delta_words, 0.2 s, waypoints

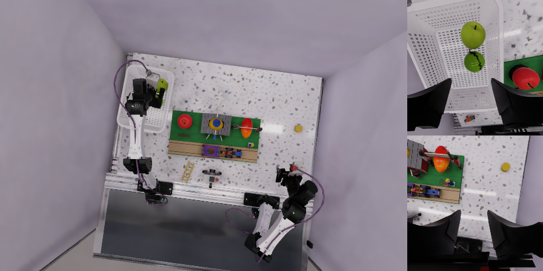R 377 1193 -116, -3 66 75, 100 1 2, 56. L -275 1248 240, 9 88 46, 95 7 -30, 87. Camera 1429, -1 100 4, 100 1 0

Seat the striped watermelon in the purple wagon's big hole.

R right 0 tipaway 0 close 1 L left 5 down 56 near 6 tipnear 9 cw 4
